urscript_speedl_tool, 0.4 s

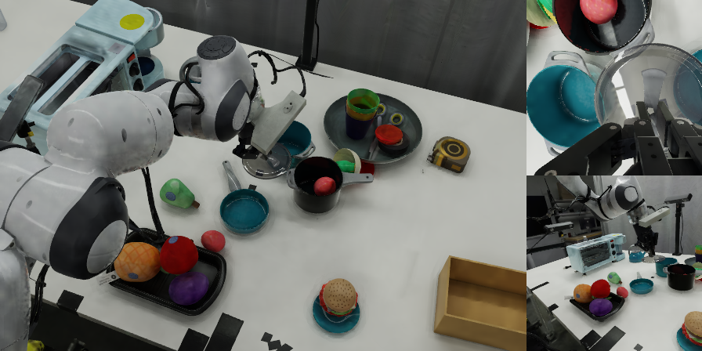R -6 982 793, 23 97 10, -60 22 -77, 13. Camera 1139, -1 80 60, 100 1 0

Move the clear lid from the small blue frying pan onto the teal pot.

speedl(in_tool([-0.017, -0.082, 0.024, 0.03, -0.07, -0.34]), a=5)
rq_move(255)
